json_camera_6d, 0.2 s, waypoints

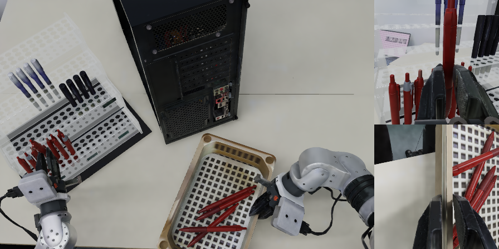R 143 185 785, -52 63 57, -84 -48 -24, 9. L -292 61 784, -28 -87 39, 96 -29 4, 9. Camera 868, -7 -45 -89
{"right": {"position": [0.143, 0.185, 0.785], "rotation": [-0.130, 0.607, -0.784, -0.842, -0.485, -0.235], "gripper": 0.009}, "left": {"position": [-0.292, 0.061, 0.784], "rotation": [-0.081, -0.387, -0.918, 0.956, -0.292, 0.039], "gripper": 0.009}}

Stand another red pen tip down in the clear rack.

{"right": {"position": [0.142, 0.185, 0.785], "rotation": [-0.128, 0.608, -0.784, -0.843, -0.483, -0.236], "gripper": 0.000}, "left": {"position": [-0.299, 0.058, 0.795], "rotation": [-0.072, -0.393, -0.917, 0.954, -0.297, 0.052], "gripper": 0.000}}
